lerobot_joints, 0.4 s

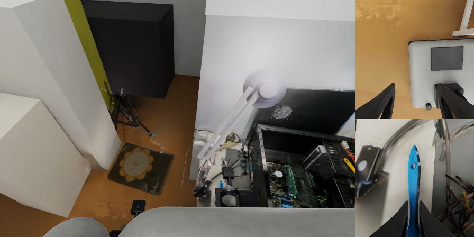R joints 40 6 -9 -118 -2 55 7, 341 -125 50, 39 1 -92, -2 -100 -2, 13. L joints 59 24 4 -139 5 60 0, 197 198 62, 26 -2 -97, -3 -100 1, 50. Torso joints 708. Base. Camera 66 60 803, 69 1 -72, 1 -100 0
{"right_j1.pos": 39.7, "right_j2.pos": 6.1, "right_j3.pos": -8.8, "right_j4.pos": -117.6, "right_j5.pos": -2.0, "right_j6.pos": 55.4, "right_j7.pos": 7.5, "right_grip.pos": 14, "left_j1.pos": 59.4, "left_j2.pos": 24.3, "left_j3.pos": 4.2, "left_j4.pos": -138.6, "left_j5.pos": 5.4, "left_j6.pos": 60.2, "left_j7.pos": 0.3, "left_grip.pos": 56, "t1.pos": 707.9, "forward.pos": 0.0, "left.pos": 0.0, "turn_left.pos": 0.0}

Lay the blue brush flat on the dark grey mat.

{"right_j1.pos": 40.3, "right_j2.pos": 3.3, "right_j3.pos": -7.9, "right_j4.pos": -116.8, "right_j5.pos": -4.7, "right_j6.pos": 54.9, "right_j7.pos": 5.5, "right_grip.pos": 0, "left_j1.pos": 59.4, "left_j2.pos": 24.3, "left_j3.pos": 4.2, "left_j4.pos": -138.6, "left_j5.pos": 5.4, "left_j6.pos": 60.2, "left_j7.pos": 0.3, "left_grip.pos": 56, "t1.pos": 707.9, "forward.pos": -0.1, "left.pos": -0.3, "turn_left.pos": 0.0}
